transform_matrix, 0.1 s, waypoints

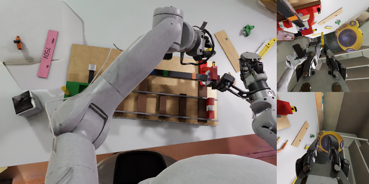R 446 -282 186, 97 7 -25, 25 1 97, 29. L 462 -140 206, 10 -75 -65, 96 -9 26, 7. Camera 155 195 868, 23 -14 -96, -3 -99 14
right matrix: -0.075 0.251 0.965 0.446 0.997 0.012 0.074 -0.282 0.007 0.968 -0.251 0.186; gripper: 0.029
left matrix: 0.251 0.962 0.104 0.462 0.651 -0.088 -0.754 -0.140 -0.716 0.257 -0.649 0.206; gripper: 0.007

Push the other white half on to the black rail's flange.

right matrix: -0.074 0.251 0.965 0.446 0.997 0.012 0.073 -0.283 0.006 0.968 -0.251 0.186
left matrix: 0.070 0.997 -0.028 0.442 0.637 -0.067 -0.768 -0.181 -0.767 0.035 -0.640 0.194; gripper: 0.000
